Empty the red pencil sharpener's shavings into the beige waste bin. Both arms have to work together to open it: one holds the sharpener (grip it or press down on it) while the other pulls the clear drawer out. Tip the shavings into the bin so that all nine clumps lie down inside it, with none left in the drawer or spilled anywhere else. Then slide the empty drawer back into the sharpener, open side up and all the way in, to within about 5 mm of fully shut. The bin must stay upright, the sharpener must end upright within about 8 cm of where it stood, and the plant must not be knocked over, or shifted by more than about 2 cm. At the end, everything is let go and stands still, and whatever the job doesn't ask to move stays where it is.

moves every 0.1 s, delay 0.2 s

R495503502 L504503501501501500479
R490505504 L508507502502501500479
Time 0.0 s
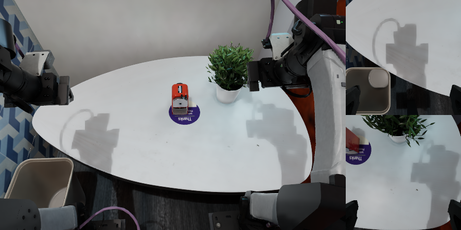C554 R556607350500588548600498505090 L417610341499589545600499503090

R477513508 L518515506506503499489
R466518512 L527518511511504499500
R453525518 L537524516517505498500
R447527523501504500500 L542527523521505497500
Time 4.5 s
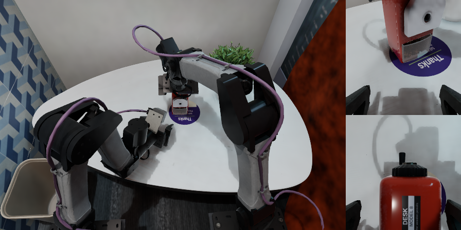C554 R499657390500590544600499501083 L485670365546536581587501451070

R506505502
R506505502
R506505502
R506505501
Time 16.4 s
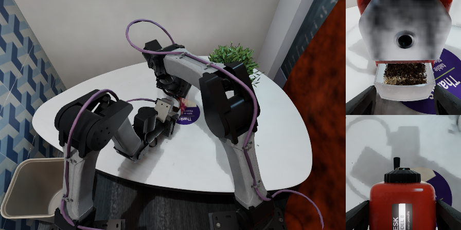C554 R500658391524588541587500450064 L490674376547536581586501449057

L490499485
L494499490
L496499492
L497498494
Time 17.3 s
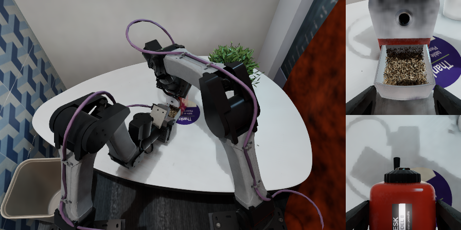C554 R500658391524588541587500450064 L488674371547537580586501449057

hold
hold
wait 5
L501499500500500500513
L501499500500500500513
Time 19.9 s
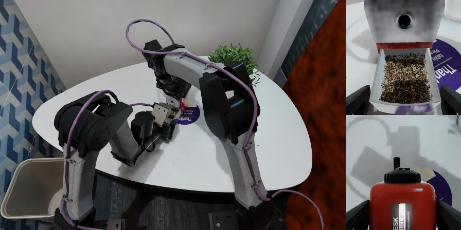C554 R500658391524588541587500450064 L489675374547536581586501449069

L500502501
hold
hold
hold
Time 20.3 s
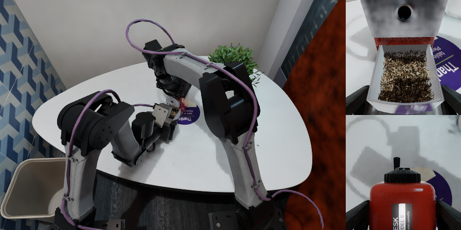C554 R500658391524588542587500450064 L489676375547536581586501449069

hold
hold
L500501499500500500477
L500501499500500500477
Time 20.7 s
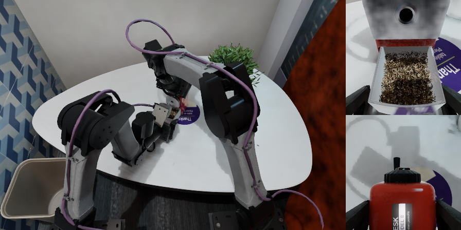C554 R500658391524588542587500450064 L489676375546536581587501450069

L500501499500500500488
L500501499499500500491
L500501499499500500491
L500501499499500500491
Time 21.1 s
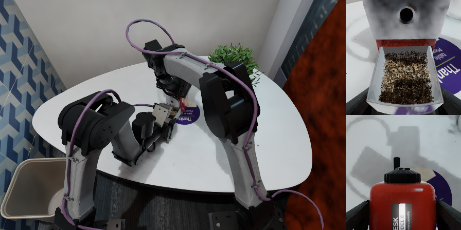C554 R500658391524588542587500450064 L489676375546536581587501450057

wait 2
L498500498
L497500496
L494499490
L490498484
L486497478
L485496475
L480493478500498500490
L476490481500495500490
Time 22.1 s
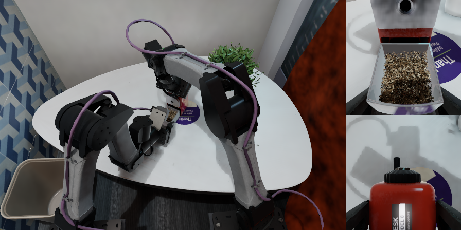C554 R500658391524588542587500450064 L486676369546536581587501450057

L466484491501488499490
L458478499502481499490
L448473508503474499490
L440473510503470499490
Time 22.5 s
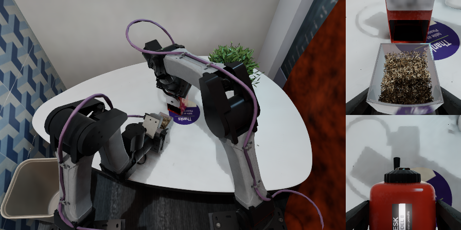C554 R500658391524588542587500450064 L479675363540538583590500456057

L428479506501465500490
L418485500499460500490
L408490490498456501490
L402492483499452501490
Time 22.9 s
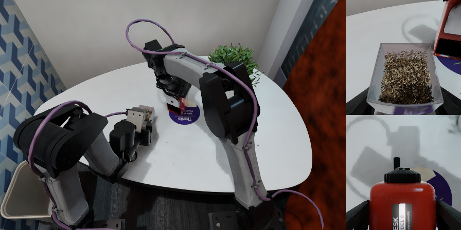C554 R500658391524588542587500450064 L460666365513535593599500486057

L399494472498451501490
L400495465498450502490
L404494454496451504490
L408495446494451506490
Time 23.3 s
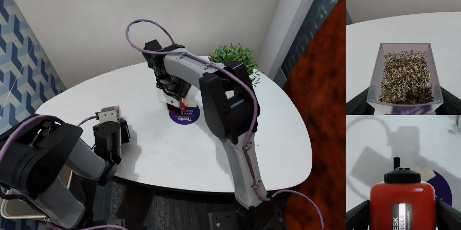C554 R500658391524588542587500450064 L432662359470535589595500532057

L414498434489453510490
L419500426483455512490
L427503417474458515490
L434502411467460516490
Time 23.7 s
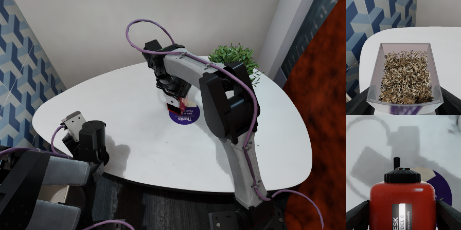C554 R500658391524588542587500450064 L407658345432534565570505571057

L447500414462465515490
L457497418461469513490
L469495428464475510490
L477495435467479508490
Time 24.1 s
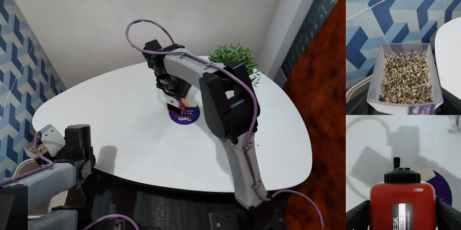C554 R500658391524588542587500450064 L390657322411538525539533586057

L485493451475485506490
L489492463481489505490
L493492476487493504490
L495492484492495504490
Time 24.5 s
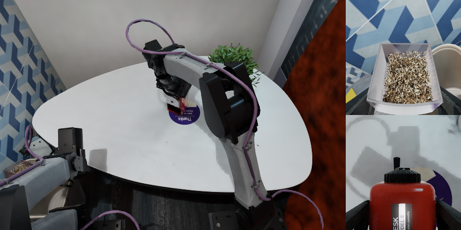C554 R500658391524588542587500450064 L385658308408538501524555580057

L496492489495496504490
L496492491496497504490
L496492491496497504490
L496492492496497504490
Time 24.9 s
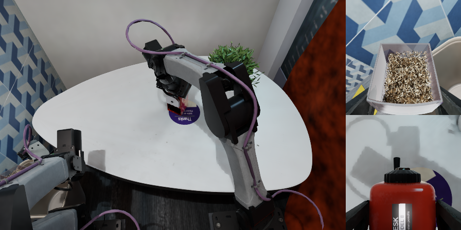C554 R500658391524588542587500450064 L384658306408538498522558578057

L497493493497498503490
L498494496498499502490
L499496498
hold
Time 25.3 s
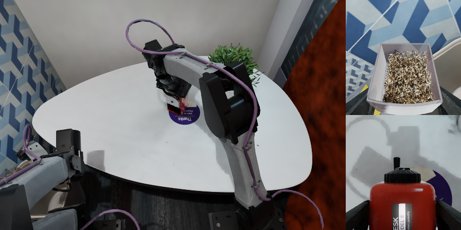C554 R500658391524588542587500450064 L384656304407535495519561577057

hold
hold
hold
L500501501496502500490
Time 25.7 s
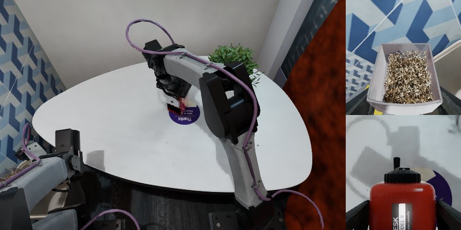C554 R500658391524588542587500450064 L383655304406535494518562576057

L500501501491503499490
L500501501479507499490
L500501501469511499490
L501501500460515498490
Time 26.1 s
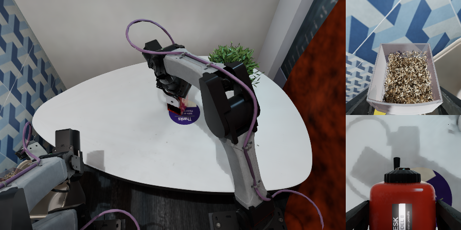C554 R500658391524588542587500450064 L383655304406535494521567571057

L501501499455516498490
L501501499452517498490
L501501500451518498490
L501501501450519497490
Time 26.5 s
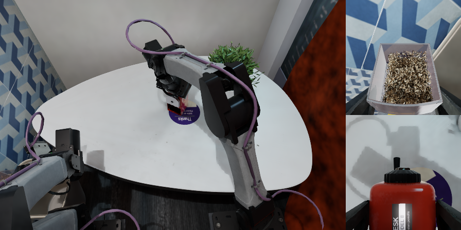C554 R500658391524588542587500450064 L383655304406535494530588536057

L501501501450519497490
L501501501450519497490
L501501501451519497490
L500501502451519497490
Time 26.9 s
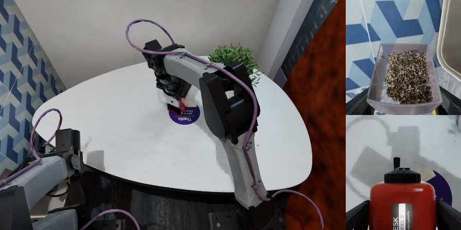C554 R500658391524588542587500450064 L383655304406535494535592485057

L501501502451519497490
L501502502451519497490
L501502502451519497490
L501502501454517497490
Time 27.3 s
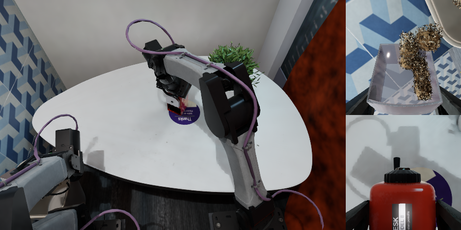C554 R500658391524588542587500450064 L383655304407535494531572438057

L501502501457516498490
L500502501467513498490
L501502502475510498490
L501502502485506499490
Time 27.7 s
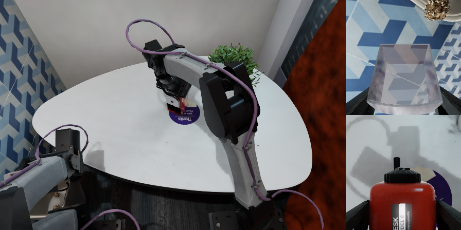C554 R500658391524588542587500450064 L383655304406535493521539410057

L501502502493504499490
L501502501497502499490
L501502501
L501502502
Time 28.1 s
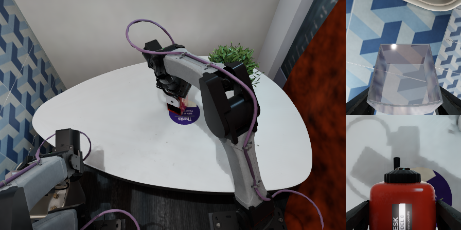C554 R500658391524588542587500450064 L383655304406535493517527405057

L501502502
L501502502
L501502501
L501502501
L500502501
L500502501
L500502500
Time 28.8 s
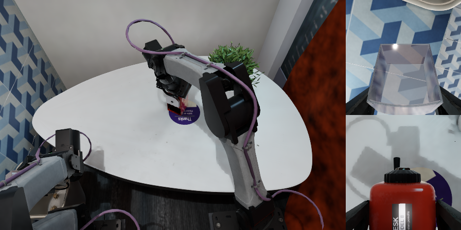C554 R500658391524588542587500450064 L383655304406535493517527405057

L501503500
L501503500
L501503499
L500503499503499499490
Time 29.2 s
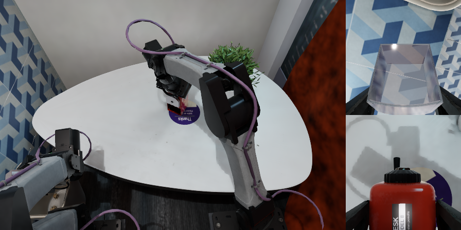C554 R500658391524588542587500450064 L383655305406535494517528405057

L500502499508497500490
L501502500521493500490
L502502502532490500490
L506503509545488498490
L509504517555488497490
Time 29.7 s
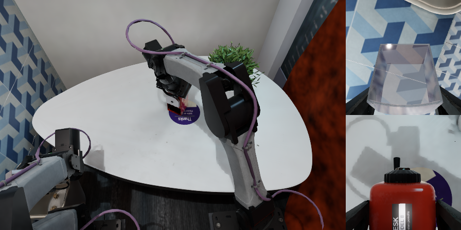C554 R500658391524588542587500450064 L383655305407535494521540411057

L515504529562492494490
L519504538565494491490
L523505543566495487490
L525505545567496483490
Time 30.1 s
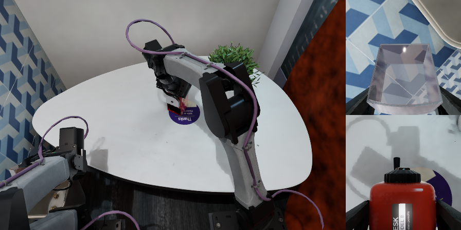C554 R500658391524588542587500450064 L387656312408538507528578444057

L529506546566496478490
L533506547565497474490
L541506552562499468490
L548506554559501464490
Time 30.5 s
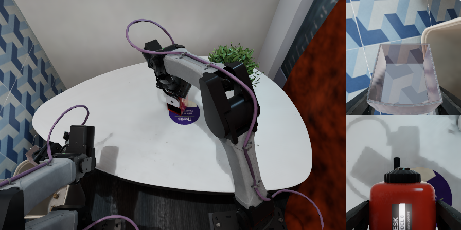C554 R500658391524588542587500450064 L395658325414541530542591497057

L558506556553505460490
L566506558548508457490
L575504556539513456490
L581502555533517455490
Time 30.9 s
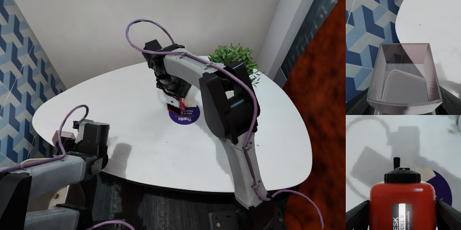C554 R500658391524588542587500450064 L411662340431546556569565532057

L589498552525522458490
L594496549519526461490
L599494540512531467490
L602494532507535473490
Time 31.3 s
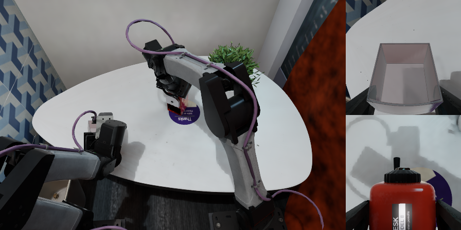C554 R500658391524588542587500450064 L435667353463552577592529525057

L602494523503538479490
L601495516501540484490
L588496511499535488490
L577498509498529492490
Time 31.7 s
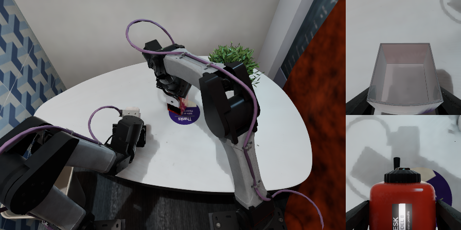C554 R500658391524588542587500450064 L463670361503556583599508491057

L557499509498518495490
L541502509497510497490
L525505506496503499490
L516506506496500500490
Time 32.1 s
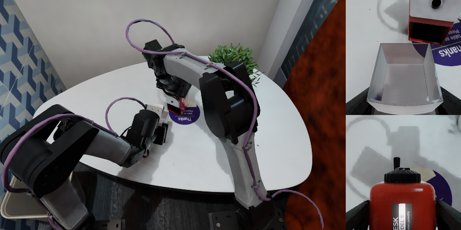C554 R500658391524588542587500450064 L482670364524557579595502470057

L510505504496499499490
L507503504498498499490
L505501503
L505499504
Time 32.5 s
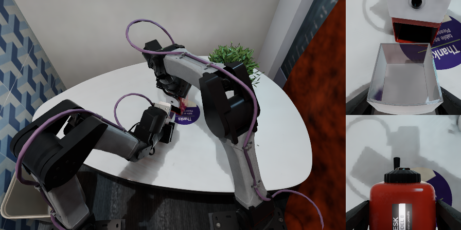C554 R500658391524588542587500450064 L485672365524561576595502469057

L504498504
L504496505
L504496505
L504496505
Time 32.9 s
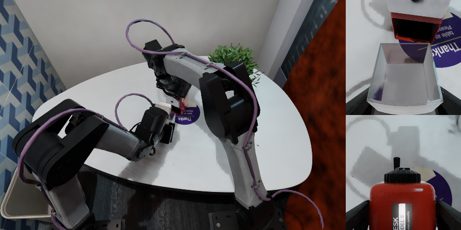C554 R500658391524588542587500450064 L485673365523562575595501469057

L504497504
L503498502
L502498501
L501498501
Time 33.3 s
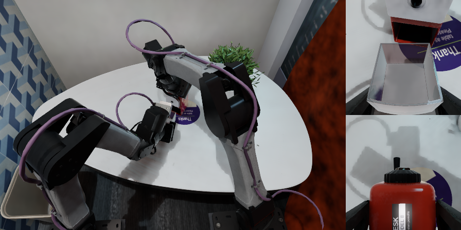C554 R500658391524588542587500450064 L486673365523561576595501470057

L501498501
L501498501
L501498501
L501498501
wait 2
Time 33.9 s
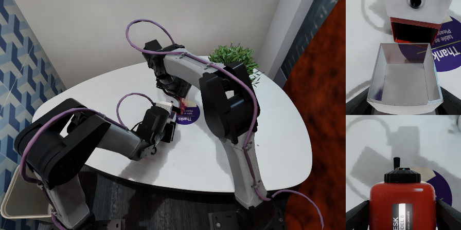C554 R500658391524588542587500450064 L486673366523561576596501471057

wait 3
L501500501
L501500502
L503501504
L505502505500499500490
